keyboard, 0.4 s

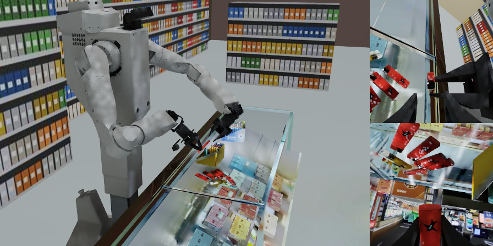R 75 760 1720, 71 65 -28, 23 16 96, 23. L 137 712 1742, -60 39 -69, -73 -62 29, 30. Camera 891, 0 34 94, 100 0 0

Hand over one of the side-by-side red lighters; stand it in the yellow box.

R> w1 x6 L> a9 f8 s7 z2
